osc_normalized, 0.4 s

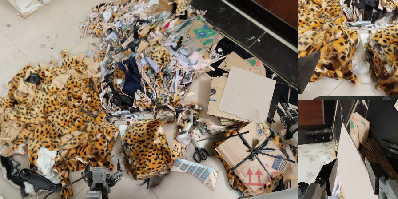R 404 -574 112, 95 3 -32, -32 -1 -95, 43. L 300 216 211, 80 -12 -59, -16 -99 -2, 101. Camera 119 82 1181, 37 -8 -93, -20 -98 0

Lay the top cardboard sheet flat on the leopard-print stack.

[0.241, 0.009, -0.115, -0.002, -0.012, 0.008, 0.15, 0.000, 0.000, 0.000, 0.000, 0.000, 0.000, -1.00]
